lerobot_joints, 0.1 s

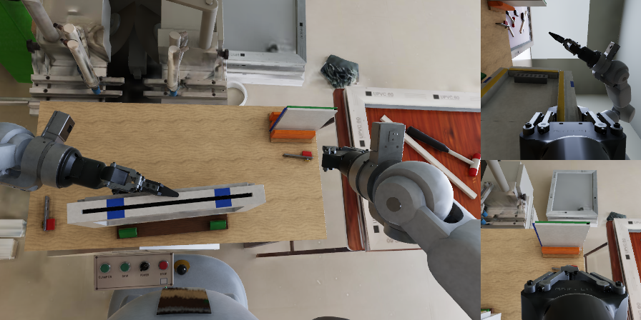R joints 126 47 -152 136 159 -32 29, 376 -282 375, 51 3 -86, 5 -100 -1, 0. L joints -72 -45 147 -119 -140 33 71, 258 26 423, -23 -97 0, 0 0 100, 34. Camera 142 9 1068, 27 -15 -95, 0 -99 16
{"right_j1.pos": 125.8, "right_j2.pos": 46.8, "right_j3.pos": -152.3, "right_j4.pos": 136.2, "right_j5.pos": 159.4, "right_j6.pos": -31.8, "right_j7.pos": 28.7, "right_grip.pos": 0, "left_j1.pos": -72.1, "left_j2.pos": -44.9, "left_j3.pos": 147.2, "left_j4.pos": -119.3, "left_j5.pos": -139.9, "left_j6.pos": 32.6, "left_j7.pos": 70.7, "left_grip.pos": 33}

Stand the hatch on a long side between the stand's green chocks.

{"right_j1.pos": 125.8, "right_j2.pos": 46.8, "right_j3.pos": -152.3, "right_j4.pos": 136.2, "right_j5.pos": 159.4, "right_j6.pos": -31.8, "right_j7.pos": 28.7, "right_grip.pos": 0, "left_j1.pos": -71.4, "left_j2.pos": -45.2, "left_j3.pos": 146.8, "left_j4.pos": -118.7, "left_j5.pos": -139.9, "left_j6.pos": 33.4, "left_j7.pos": 71.3, "left_grip.pos": 0}
